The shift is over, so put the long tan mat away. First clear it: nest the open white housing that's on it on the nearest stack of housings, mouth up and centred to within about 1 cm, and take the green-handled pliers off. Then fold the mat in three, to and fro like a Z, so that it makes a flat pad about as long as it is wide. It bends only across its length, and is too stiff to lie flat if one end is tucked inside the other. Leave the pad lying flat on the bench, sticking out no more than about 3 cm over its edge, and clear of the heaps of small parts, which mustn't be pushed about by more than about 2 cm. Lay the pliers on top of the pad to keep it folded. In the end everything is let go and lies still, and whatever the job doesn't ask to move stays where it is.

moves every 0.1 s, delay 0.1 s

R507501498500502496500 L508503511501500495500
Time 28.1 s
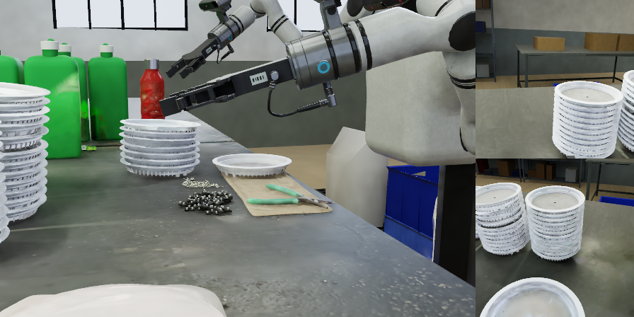C510 R460508585434558452441500581062e551497616 L480512403404529505504496600062e588523426

R514502497500505491500 L515507523501500489500
R525504495502507485495 L526512539501501481494
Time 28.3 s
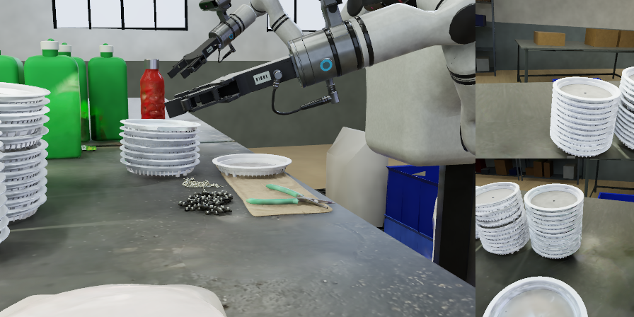C510 R463508584436561454445505583062e551495617 L483514408407536505503494600062e588522425

R532506495503510481495 L534514549501500476494
R534505493503510480493 L536514552500501475492
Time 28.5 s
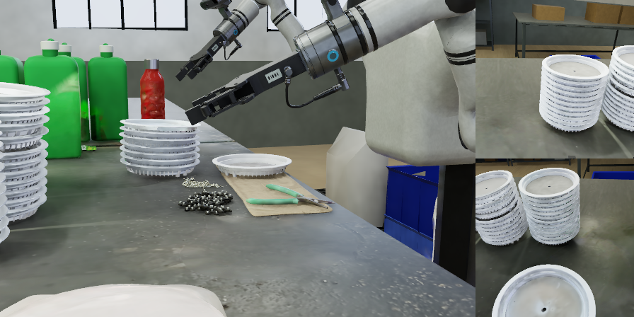C510 R468510584441568458451511586059e550493618 L488516415412547506502491600059e586520424

R535504493503509480500 L536514551500501475495
R536506492502509480494 L537513552501501475493
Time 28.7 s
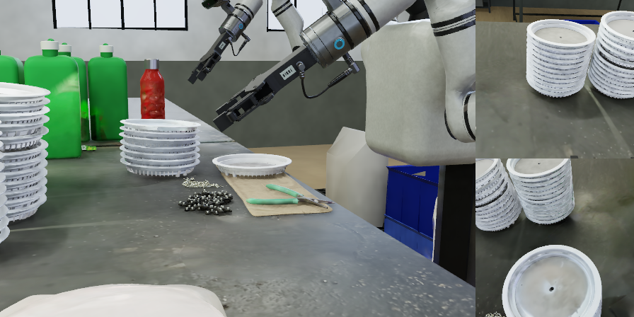C510 R475511582449577463460517590055e549488619 L496520427423563507500489599055e579516421

R536509492502509480500 L536511553501501475495e461455485
R539516491502509480493e503477508 L536512554501502475493e470445476
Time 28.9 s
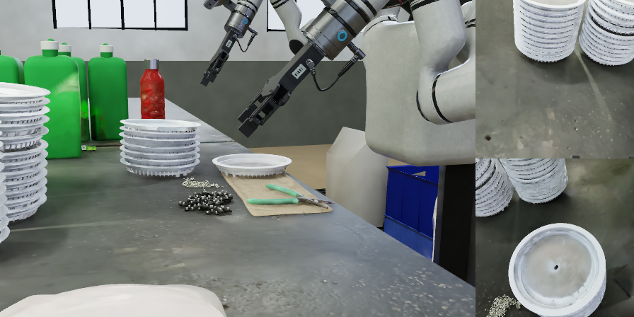C510 R482513581459585467471522593052e547484619 L504523439436576509498486599051e570508419

R540520490502508481495e508479510 L537511547500502476495
R543528493502509481491 L536510549501502476493
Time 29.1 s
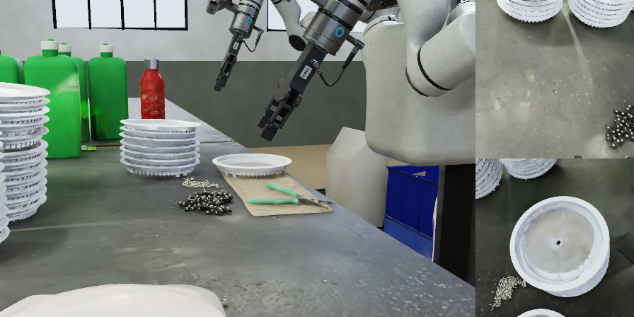C510 R490517578469590470481525595048e547480620 L512527450452587511495485599047e563498416

R544533491502509482493 L536511554501502475495e466468522
R545536490501508482491e510500505 L534511552502502476494e471477528
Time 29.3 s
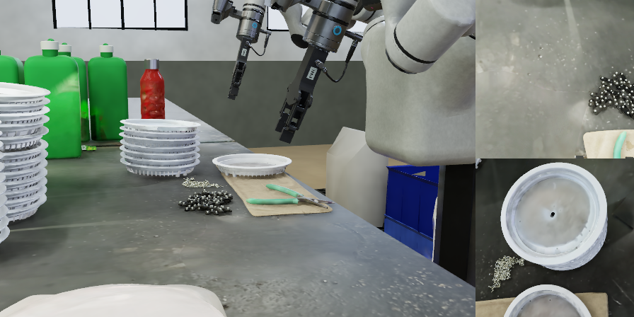C510 R499523577479594473491525596043e548479621 L520529460469594512492485599044e556491419

R543535490501507483494e512498506 L532510552503502478500
R530524495501506488495 L524508539502501484500
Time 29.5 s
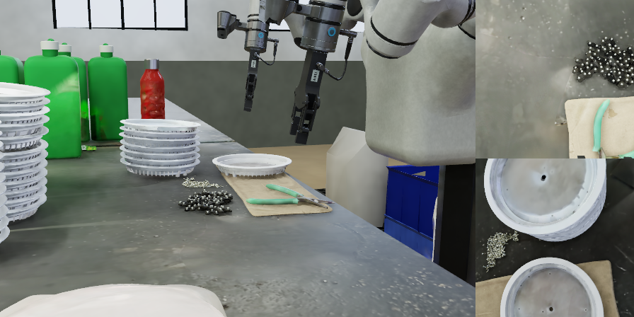C510 R508530575491596475501525597038e550479622 L527532470485598514490485598040e551487424

R519515496500503493500 L516505526501502490500e492491510
R509507497500501496500 L508502511501501495500e498490499
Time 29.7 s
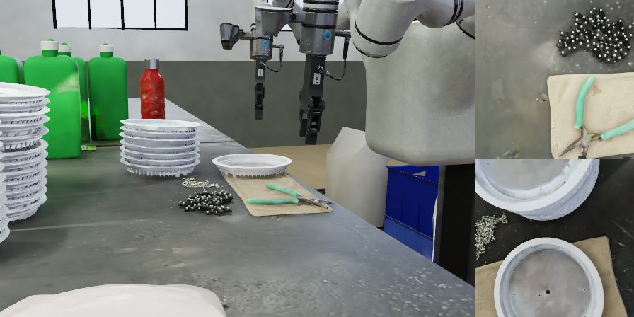C510 R514535574497597476507524597035e551480623 L533534478498599515490485598039e548485429

R504503498e502495502 L500499503
Re503495502
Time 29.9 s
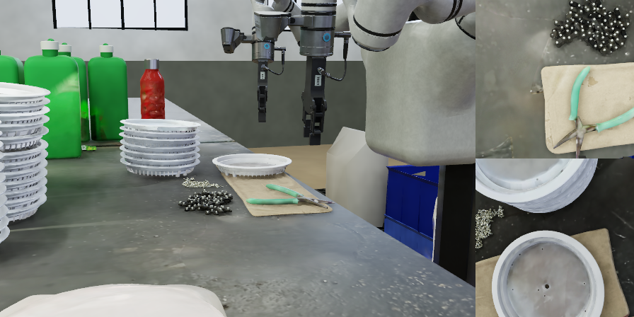C510 R515536573499597476507524597035e551479623 L533534479499599515490485598039e548484429

hold
hold
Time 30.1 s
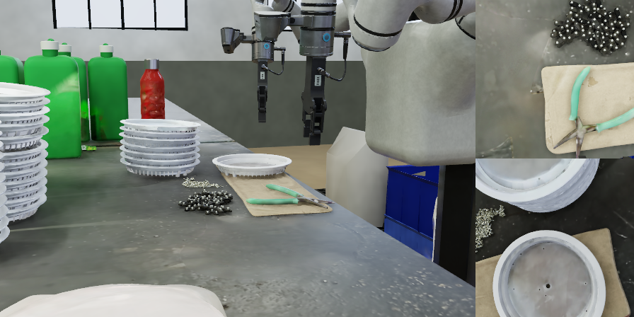C510 R515536573499597476507524597035e551479623 L533534479499599516490484598039e548484429

hold
R497509501497501500500 L494510499498503500500
R495517502494501501500 L489520498496506500500
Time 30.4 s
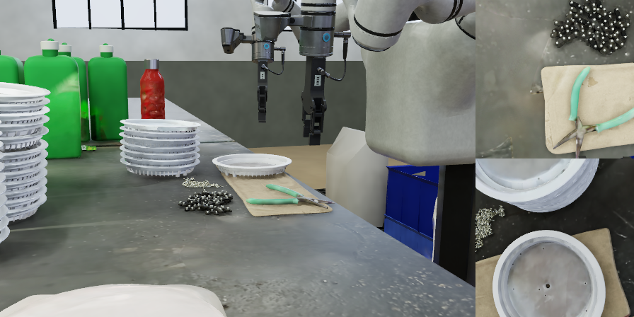C510 R515536573499597475507525597035e552479623 L532534479499599515491485598039e548484429

R491530504491501501500 L482534498493509500500
R489539504489501500500 L477544497491512500500e496499507
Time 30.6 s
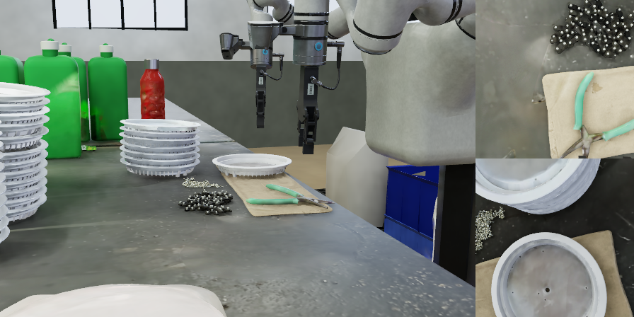C510 R512542574498595469505531595035e556485623 L528542478499600509499491600039e547486431

R492539502491502499500 L479543499492511500500e496498507
R494534498493502500500 L480537499494508501500
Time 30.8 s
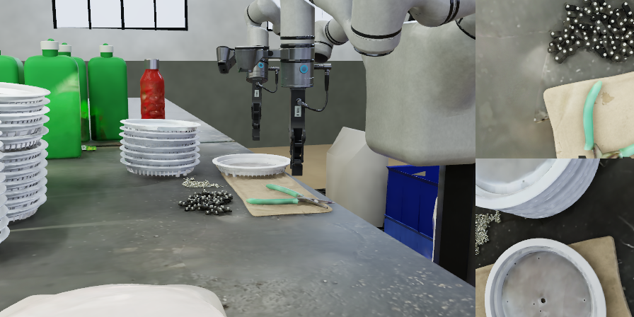C510 R511549575498593464506536593035e558489623 L525549477501600504505496600039e547486432

R496526494496501500500 L490531500497505500500
R499521492 L497525502
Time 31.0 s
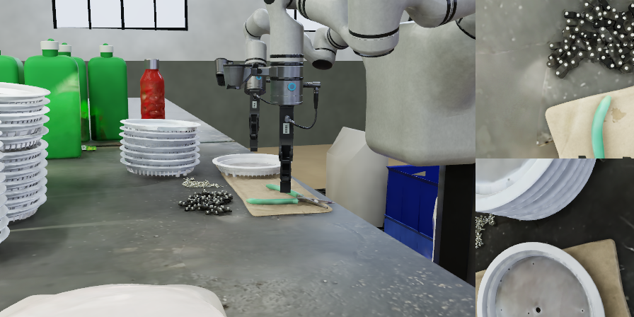C510 R510555575498592460507540591035e560493621 L521556477500600500511500599039e547487433

R499514493 L500516501
R499509495 L501510502
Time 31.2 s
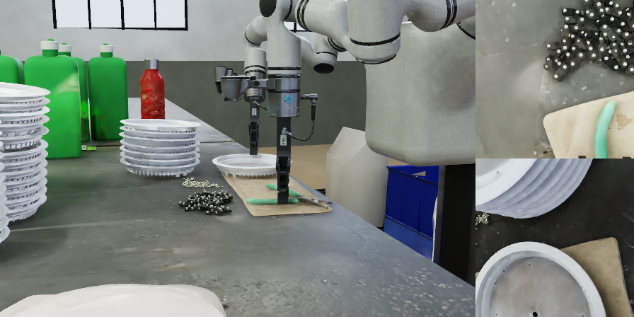C510 R510559573498591459508541591035e561496620 L520561477500600500511500599039e547489434

R499504497 L501505501
L501502500
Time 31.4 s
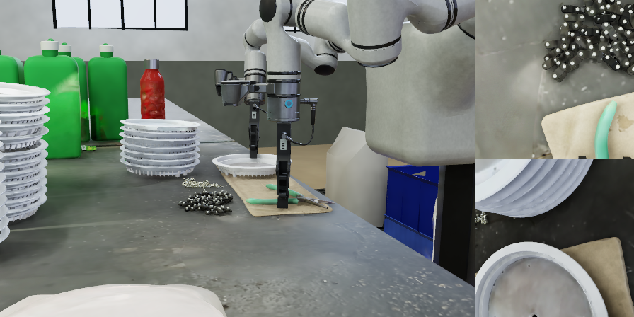C510 R510560572498591459508541591035e561497620 L521562477500600500511500599039e547490434

hold
hold
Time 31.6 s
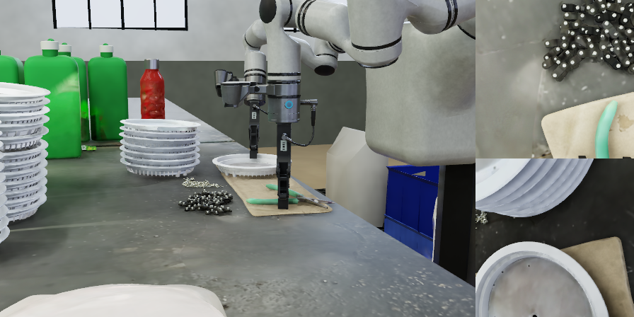C510 R510560572498591459508541591035e561497620 L521562477500600500511500599039e547490434

R499500500500500501465 L501501501500500500461
R499500500500499501465 L501501501500500500461
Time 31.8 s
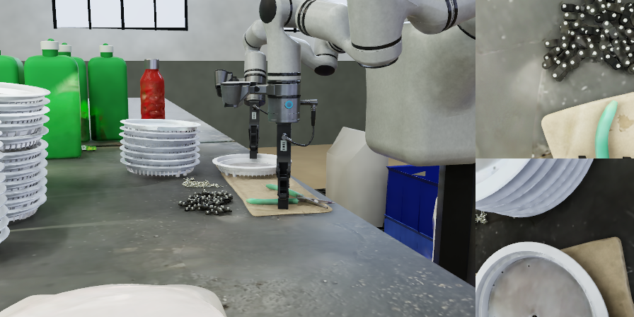C510 R510560572498591459508541591028e561497620 L521562477500600500511500599033e547490434

R500500500500499500478 L500500501500500500474
R500500500500500500488 L500500500500500500484
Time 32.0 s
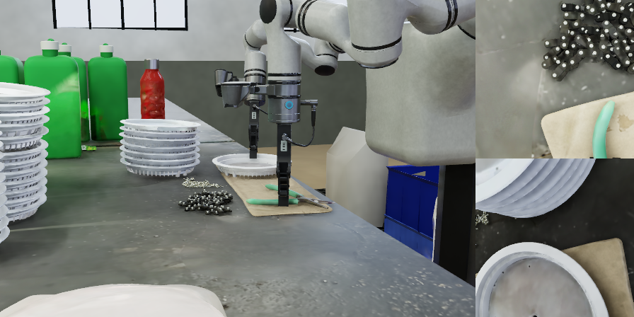C510 R509560572497591459507541591013e561497620 L521563477500600500511500599017e548490434

R500500501500500500488 L500500500500500500484
R501500501500500500488 L500500500500500500484
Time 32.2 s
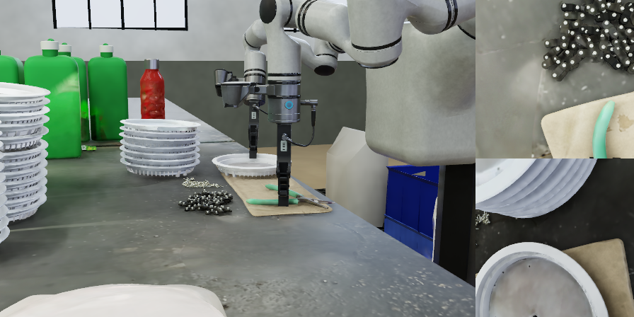C510 R509560572497591459507541591013e561497620 L521563477500600500511500599017e548490434

R501491500495500500490 L501492499
R501481499491501500490 L501483498
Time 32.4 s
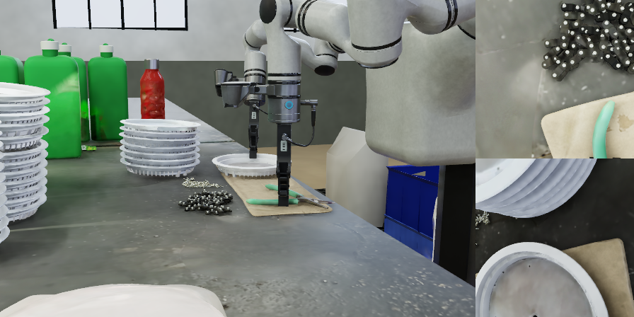C510 R510560572497591458506542590011e561497620 L521562477500600500511500599017e547490434

R501465499486503501490 L501474493
R502453496482503502490 L502470487
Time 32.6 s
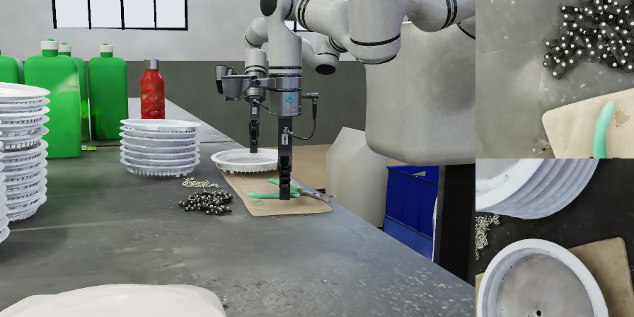C510 R510555572497587451507549587010e562496621 L521558477501600501511499599017e547488433

R501447498484505502491 L504477476
R501445498487507502491 L506485468
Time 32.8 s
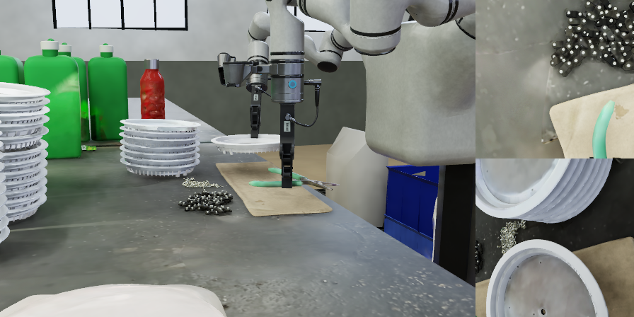C510 R510545571494581441509559580010e565494622 L522553474500600501512499599017e547485431

R495448499490509502491 L509495458
R490454499493509501492 L510499454e523493461
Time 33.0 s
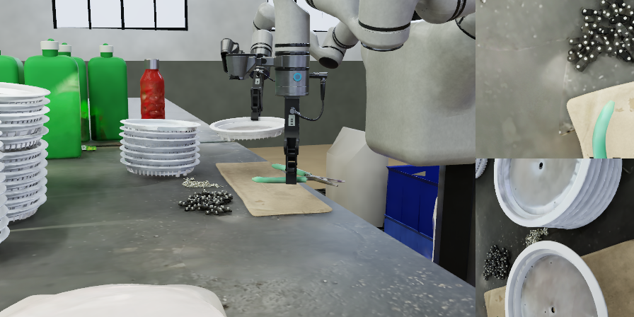C510 R510534571490575435513566574009e567491624 L524551467500600501512499599017e550484425

R474465498495510502492 L512502451e527492460
R462475498497510502492 L510501451
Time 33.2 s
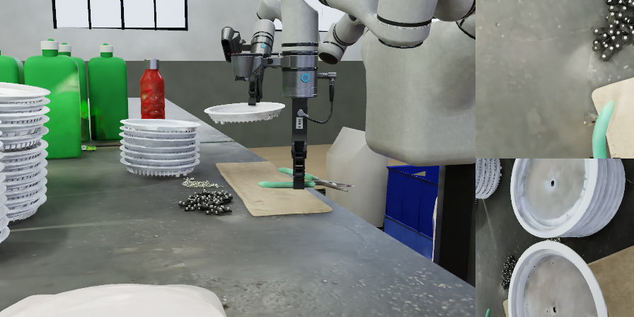C510 R507526571485572433518569570009e566489625 L526551458501600501512499599017e554483418

R450484498498511502492 L511501451
R445490498499511502492 L511502452
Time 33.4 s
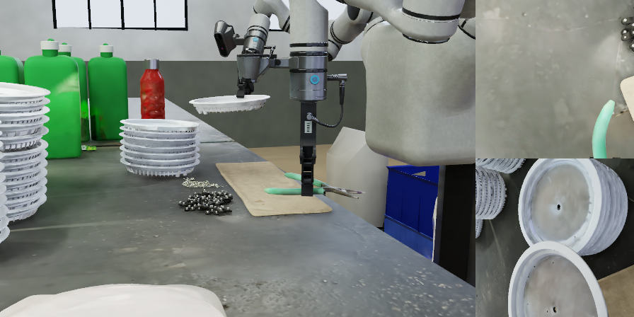C510 R499522571479571433524570567009e563487625 L528551448500600501513499599017e560483411

R444494498499511502492 L511502454
R445495497499510502492 L510501456
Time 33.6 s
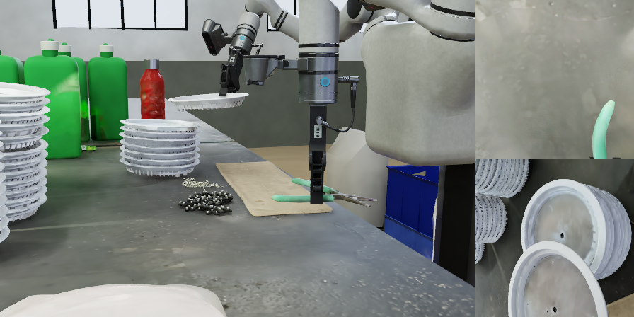C510 R488521571473571435529570565009e557485623 L530552439500600501512499599017e567482405

R449496497499509501492 L507501468
R451496496499508502492 L505501479
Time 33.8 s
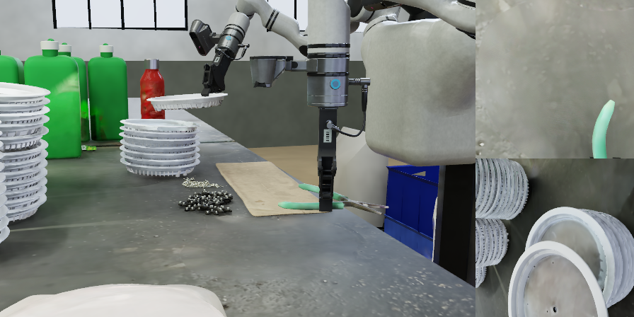C510 R477522571469571437534570562009e551485621 L532552431501600500512500599017e572482401

R464497496500506502492 L502499491
R477497496499504501492 L500499496
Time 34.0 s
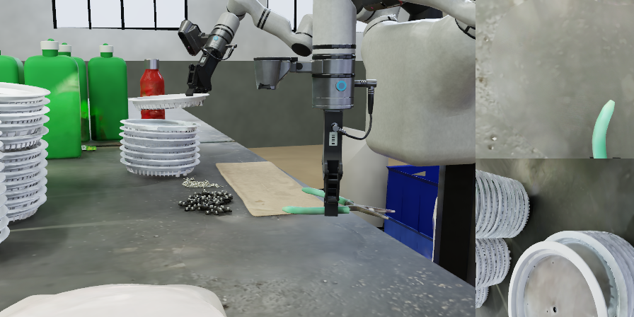C510 R469522571465571439537571560009e546484619 L533552428501600500512500599017e574481400

R489497498
R495497498
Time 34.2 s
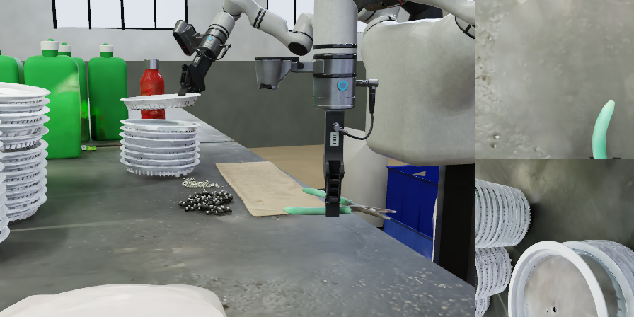C510 R465522571463571440539571559009e544483618 L533552428501600500511500599017e575481400

R498497498
R498497498
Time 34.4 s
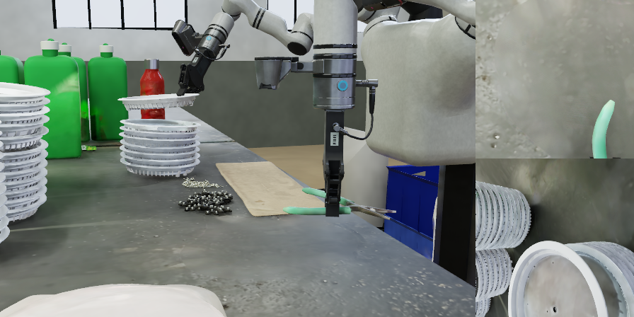C510 R465522571463571440539571559009e544483618 L533552427501600500511500599017e575481400

R498497498
R498497498
R498497498
R499498498
hold
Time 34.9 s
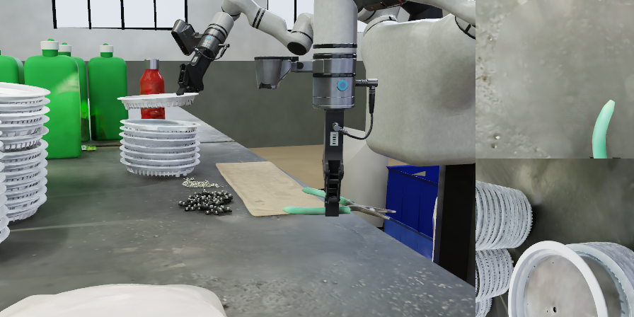C510 R465521571463570439538571559009e544483618 L533552427500600500511500599017e575481400

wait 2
R501505500500500503492
R502511500500500505492
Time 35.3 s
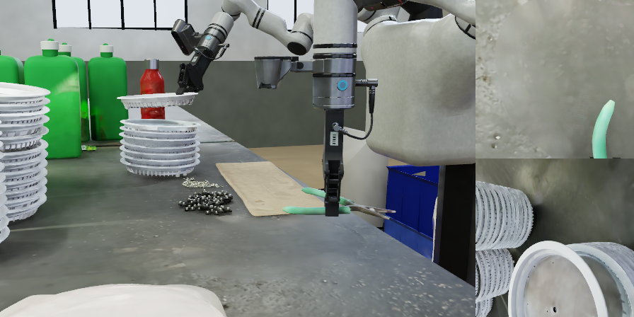C510 R464521570462570439537572559009e544484618 L533552427500600500511500599017e575481400

R505520502500500505492
R504523502501500505492
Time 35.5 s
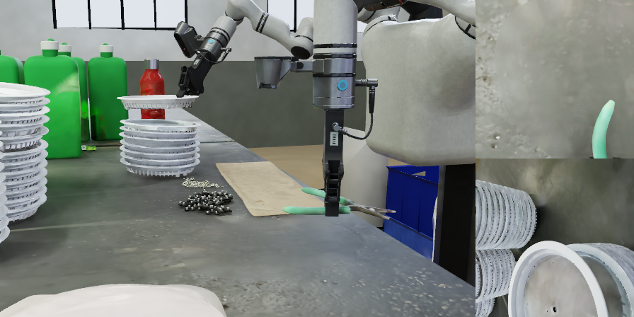C510 R465523570459568439534573559009e547487619 L533552427500600500511500599017e575481400

R503521502
R502517501
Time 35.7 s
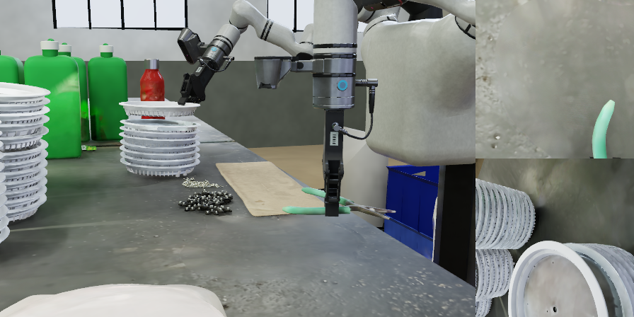C510 R465529571457567439532574559009e550491619 L533552427500600500511500599017e575481400

R501512500
R501509500
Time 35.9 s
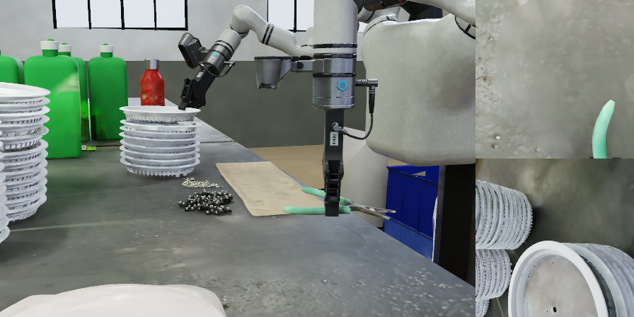C510 R466531571457567439532574559009e551492618 L533552427500600500511500599017e575481400

R500505500500500500514
R501503501500500500510
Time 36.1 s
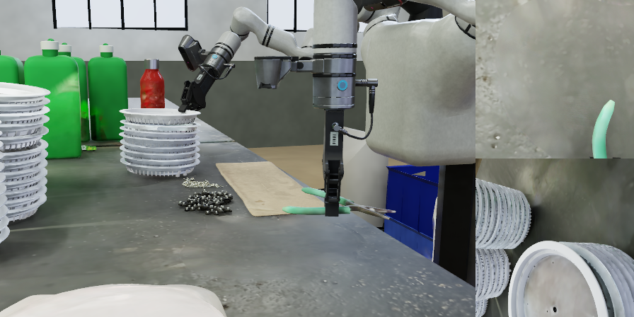C510 R465532570457566439531574559010e551493618 L533552427500600500511500599017e575481400

R501502502500501500508
R501502502
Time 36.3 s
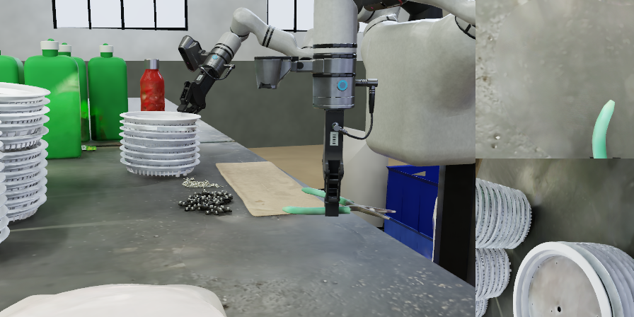C510 R465532570457566439531575559018e551493618 L533552427500600500511500599017e575481400

R501502500
R501502500
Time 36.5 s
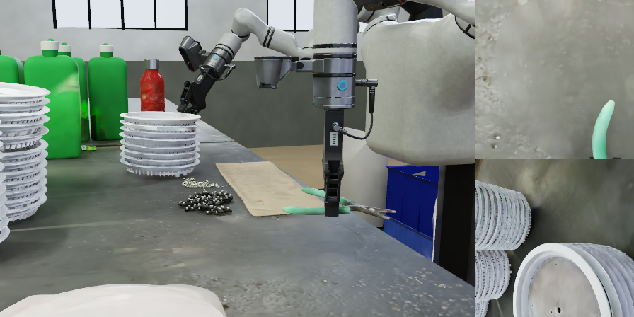C510 R465532571456566439532575558018e552494618 L533552427500600500511500599017e575481400

hold
hold
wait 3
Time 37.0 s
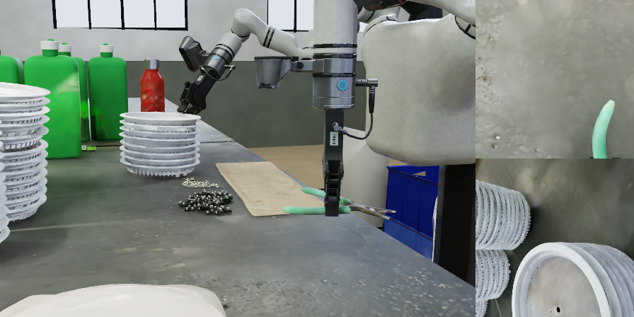C510 R466532571456566439532575559018e552494618 L533552427500600500511500599017e575481400

hold
R504495505
R507490509
R511483516501499500500
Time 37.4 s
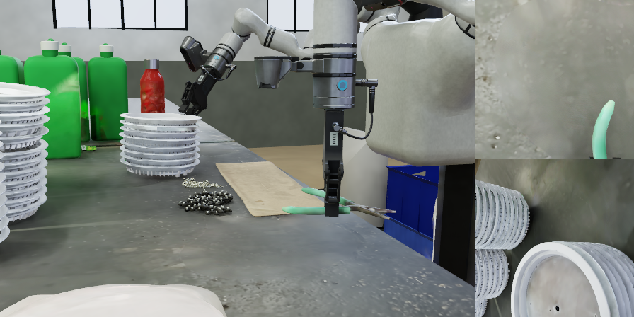C510 R467531572457567439532574559018e552493619 L533552427500600500511500599017e575481400

R515479519502498499500
R520488516508494497500
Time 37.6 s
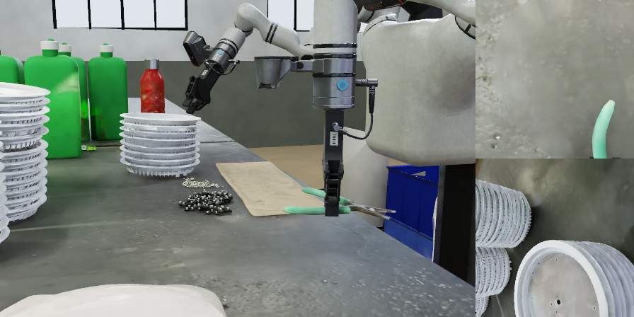C510 R469528575457567439531574560018e554490620 L533552427500600500511500599017e575481400

R523499510513490496500
R526505504517487496507
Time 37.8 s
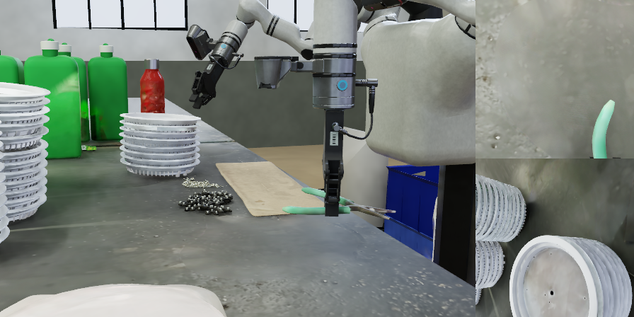C510 R474526577462572442530569566018e554486622 L533552427500600500511500599017e575481400

R526507502519485496507
R526510502519485495509
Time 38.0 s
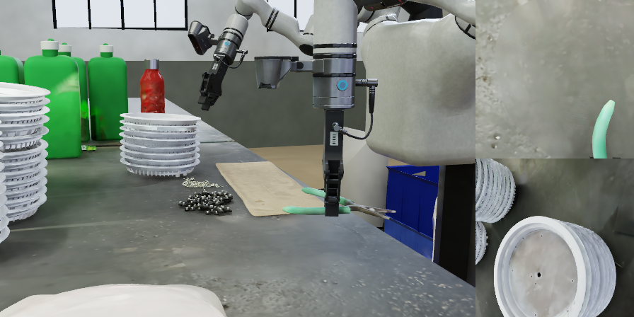C510 R479528578470580448525559577022e552482622 L533552427500600500511500599017e575481400

R525512502519485495505
R526519502520484495506
